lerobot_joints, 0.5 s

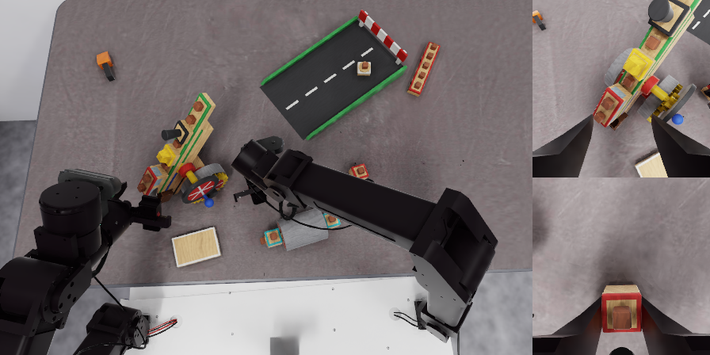R joints 52 116 81 -42 9 34, 288 11 21, 26 7 -96, 27 -96 0, 31. L joints -15 46 48 -48 -1 0, 241 246 189, 67 -16 -73, -23 -97 0, 56. Camera 76 32 765, 30 -1 -95, -5 -100 0
{"right_j1.pos": 51.5, "right_j2.pos": 116.1, "right_j3.pos": 81.1, "right_j4.pos": -41.5, "right_j5.pos": 9.4, "right_j6.pos": 34.5, "right_grip.pos": 34, "left_j1.pos": -14.8, "left_j2.pos": 45.8, "left_j3.pos": 48.1, "left_j4.pos": -47.9, "left_j5.pos": -1.2, "left_j6.pos": -0.4, "left_grip.pos": 61}

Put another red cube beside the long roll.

{"right_j1.pos": 51.6, "right_j2.pos": 116.2, "right_j3.pos": 81.5, "right_j4.pos": -41.7, "right_j5.pos": 9.7, "right_j6.pos": 34.5, "right_grip.pos": 48, "left_j1.pos": -14.8, "left_j2.pos": 45.8, "left_j3.pos": 48.1, "left_j4.pos": -47.9, "left_j5.pos": -1.2, "left_j6.pos": -0.4, "left_grip.pos": 62}
